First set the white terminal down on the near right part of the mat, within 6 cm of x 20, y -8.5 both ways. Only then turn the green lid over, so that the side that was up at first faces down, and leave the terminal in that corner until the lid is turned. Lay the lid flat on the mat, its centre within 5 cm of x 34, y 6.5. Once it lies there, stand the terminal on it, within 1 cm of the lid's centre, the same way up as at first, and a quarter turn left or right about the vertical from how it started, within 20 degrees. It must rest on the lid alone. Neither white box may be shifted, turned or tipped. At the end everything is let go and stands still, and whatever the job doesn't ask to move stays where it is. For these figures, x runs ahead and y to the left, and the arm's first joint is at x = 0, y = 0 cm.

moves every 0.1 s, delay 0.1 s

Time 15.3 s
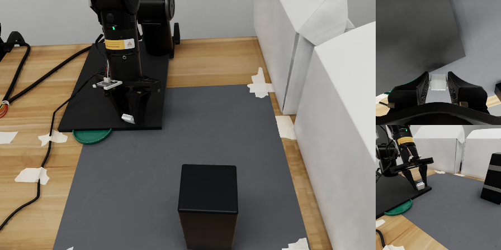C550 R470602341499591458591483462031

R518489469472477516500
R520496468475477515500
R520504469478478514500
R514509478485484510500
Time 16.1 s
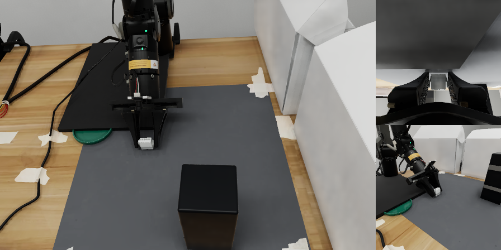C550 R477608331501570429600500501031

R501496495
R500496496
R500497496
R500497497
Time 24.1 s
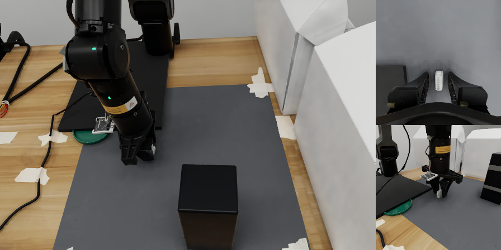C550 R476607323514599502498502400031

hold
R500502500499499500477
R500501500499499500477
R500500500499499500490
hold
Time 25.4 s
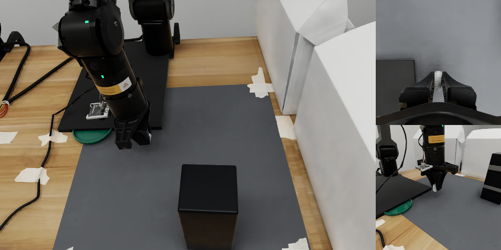C550 R474600328514599498499499400012

R467495573
R467497572
R471505559
R476512549
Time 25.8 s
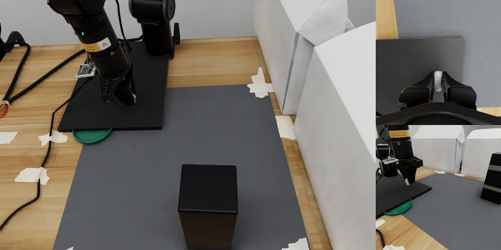C550 R464599352515599501498501400012

R485517528
R491519511
R495514500
R497510499
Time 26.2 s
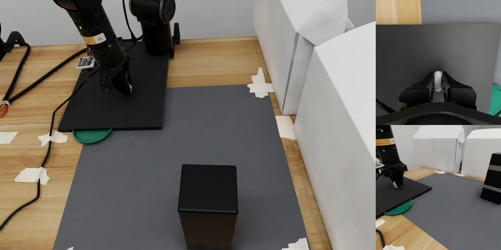C550 R460604362515599500499500400012

R498507499
R499506500
R500505500
R500505500
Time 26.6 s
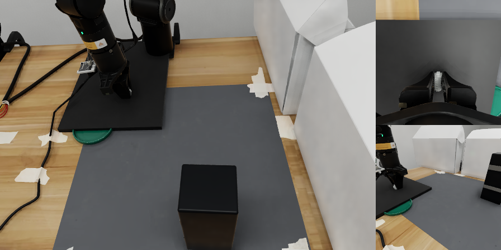C550 R460607362514599500500500400012

R500503500
hold
hold
hold
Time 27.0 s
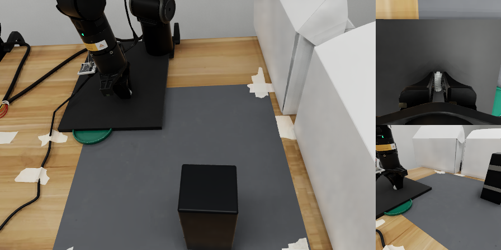C550 R460607362514599499500499400012

R500501500501501499519
R500501500501501499519
R500501500501500499514
hold
R499499499
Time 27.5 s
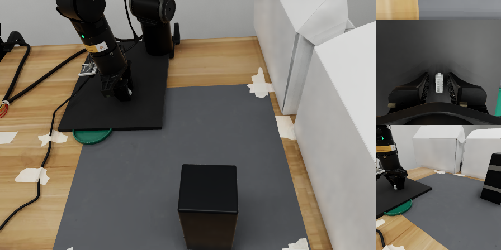C550 R460608363515599501499501400030

R499499498
R499491498
R499482499
R496472494496506497522
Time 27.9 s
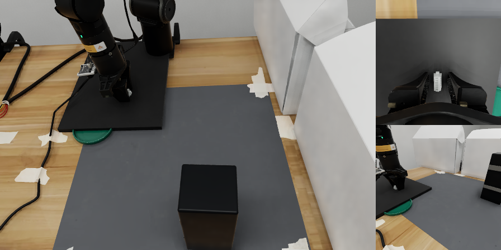C550 R459607362514599500500500400030

R494465489493511494522
R488473476493517484540
R485483466494520475531
R483493461493520468534
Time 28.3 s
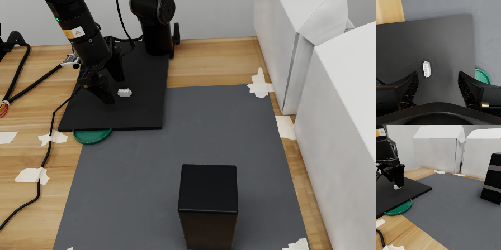C550 R454598356523597490484493401072

R483499460492518465520
R487506467493514467509
R491510472494511470500
R497511482496507478500
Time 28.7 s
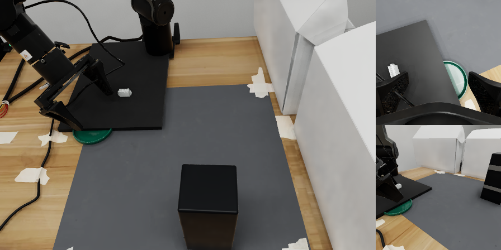C550 R445600344551582474461495408099

R500509489497504484500
R503503495498501491500
R504499498499500495500
R505496500500499497500
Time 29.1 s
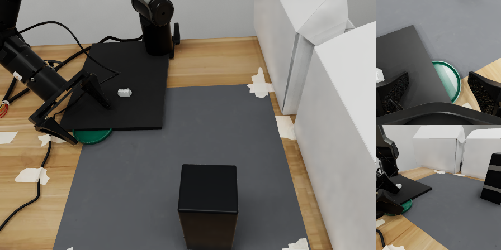C550 R443604340561572468455499411099

R504496501500499497500
R504496501500499497500
R505497501
R504497501
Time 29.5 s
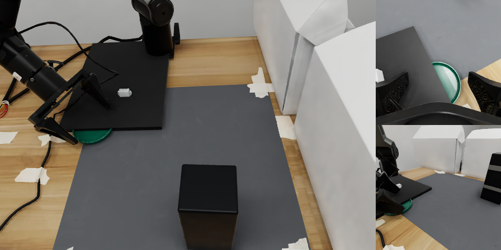C550 R443604340562572468455499411099

R502498501
hold
hold
hold
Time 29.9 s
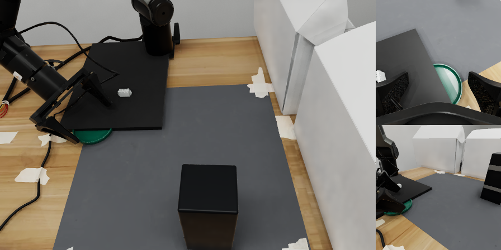C550 R444603340563571469456500410099

hold
R499503501
R498506501
R498509501
R498511501
R498512500
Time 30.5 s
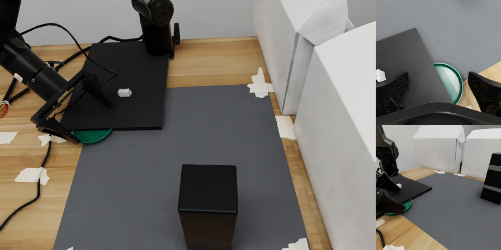C550 R444604340564570469456501410099

R498513500
R498510500
R499507500
R499505501500500502495
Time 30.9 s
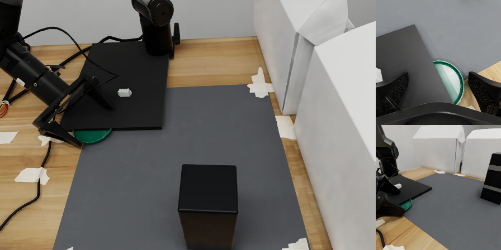C550 R444607340564570469456500410099

R499505501500500502495
R499504501500500501495
R499504501501501501495
R500503501501501501495
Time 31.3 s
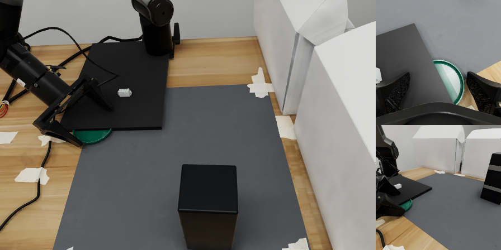C550 R444607340564570469456500410093

R500502500501501501495
R500501500500500500495
R500501501500500500495
R500501501500500500495
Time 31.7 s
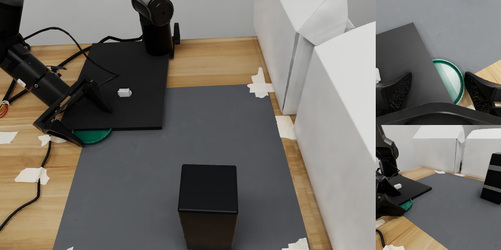C550 R444608340564570468455500410086

R500501501501500500495
R500501501501500500495
R500501501500500500509
hold
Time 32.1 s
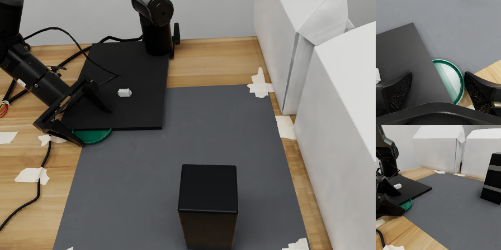C550 R444608340564570468455500411086

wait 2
R500495500500499501500
R501488500
R505486497498495508500
R509484493495491514500
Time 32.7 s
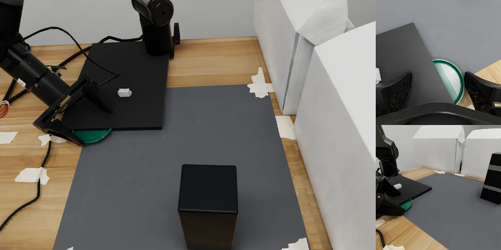C550 R444607340563571468455499410086

R514482489491485523500
R516481486488481529500
R517481485485478533500
R516481484483477535500
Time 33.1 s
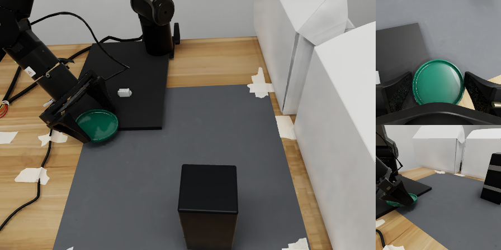C550 R450602338549582471472484405086

R515482484482476535500
R515483483481476534500
R514483482480475534500
R514483481479475533500
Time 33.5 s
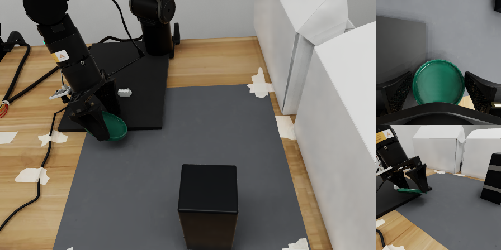C550 R458598335525591467508464407086

R514484480478475533500
R514484480478474532500
R515485479478473532500
R516484477477473531500
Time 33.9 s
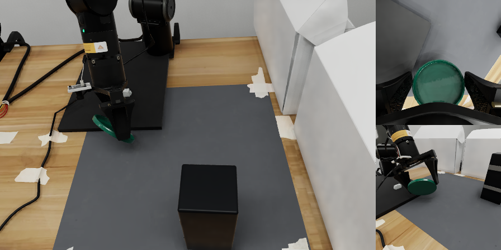C550 R465597332505588452547456424086

R518485476476472531500
R519486475476472531500
R522486473475472529500
R524489472476472529500
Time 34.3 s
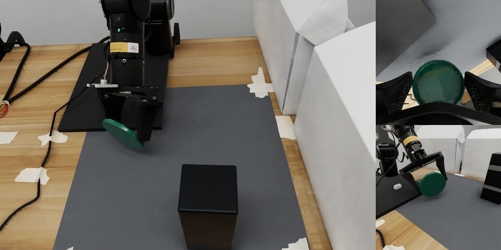C550 R471597328495575434581464453086

R528493470476471528500
R532495468475471527500
R534498467476473523500
R536500468476475519500
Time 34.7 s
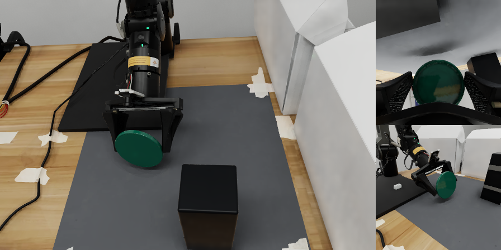C550 R478600321498557418598485488086

R530498474481481513500
R525495477484486508500
R516496483490492504500
R510501488495495502500
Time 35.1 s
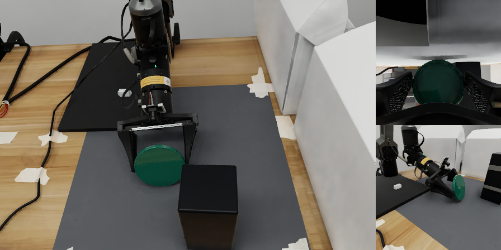C550 R486604315508543410600499509086

R506506493499497501500
R505510496502498501500
R503511501503498501500
R502513505505499501500
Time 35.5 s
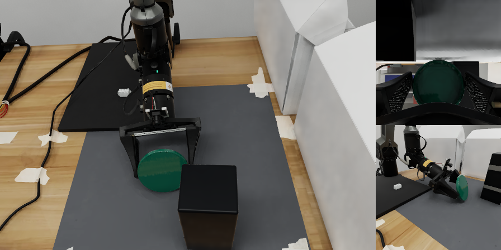C550 R487604313510540409599500511086

R502513509506499501500
R502514512507499501500
R501513514507499501500
R501513516507499502500
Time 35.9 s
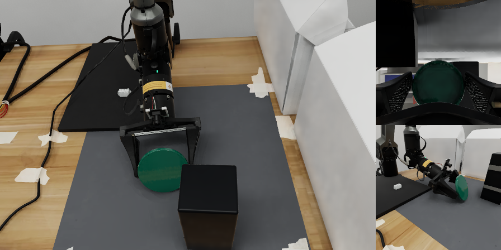C550 R487605314510540409599500511086

R500513516507499502500
R500511516507499501500
R500508514506499501500
R501507513505499501500
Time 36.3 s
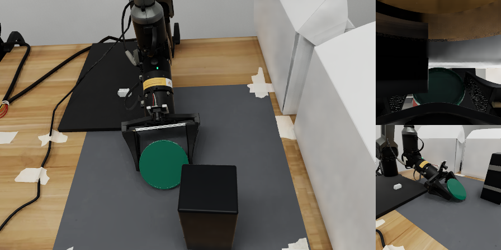C550 R486608319510546412599500511086

R501505511505499501500
R502504509504499501500
R502504508503499501500
R502503507503499501500
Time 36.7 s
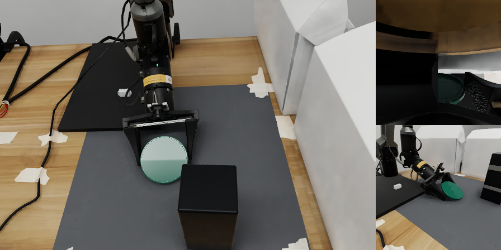C550 R486610322509550414599500511086

R501502505
R501502504
R501500502
R502500500501499500500
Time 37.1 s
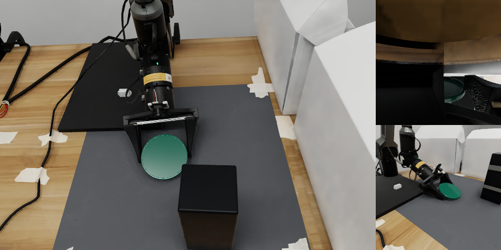C550 R486611325509552415599501511086

R502500499501499500514
R503500499501499500512
R502500499501499500506
R502500499
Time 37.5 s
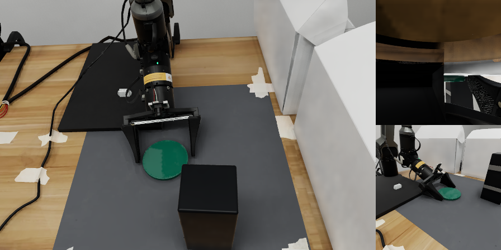C550 R486611325510552415599501512098

hold
hold
hold
hold
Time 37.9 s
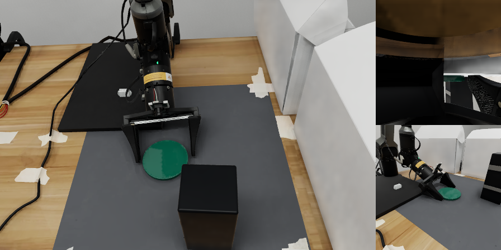C550 R486611325510553416599501512098

hold
hold
R501491500
R501482500
R495469507502506493500
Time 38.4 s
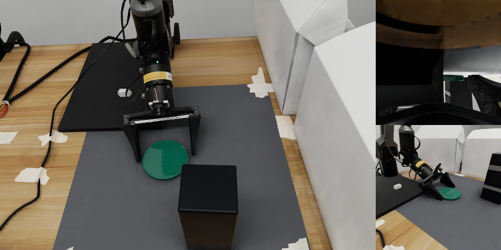C550 R486610325510554417599501512098

R489458514502512485500
R481469526509520478493
R474484534516526475493
R473496537520529474483
